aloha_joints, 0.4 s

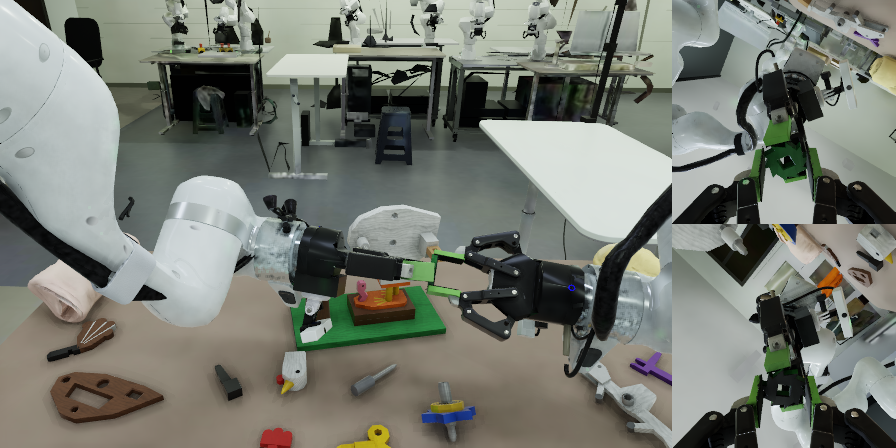R joints -2 -14 10 -158 108 97 -7, 398 -111 214, 22 98 4, -70 18 -69, 41. L joints -34 10 5 -127 -103 101 -70, 399 -92 214, -23 -97 -3, 86 -18 -48, 41. Camera -112 2 541, 89 4 -45, 4 -100 0
[-0.592, 0.166, 0.083, -2.209, -1.801, 1.767, -1.230, 0.47, -0.043, -0.242, 0.174, -2.753, 1.892, 1.687, -0.119, 0.47]

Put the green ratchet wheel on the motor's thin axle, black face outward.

[-0.592, 0.166, 0.082, -2.209, -1.801, 1.767, -1.230, 0.64, -0.041, -0.244, 0.173, -2.756, 1.892, 1.687, -0.119, 0.01]
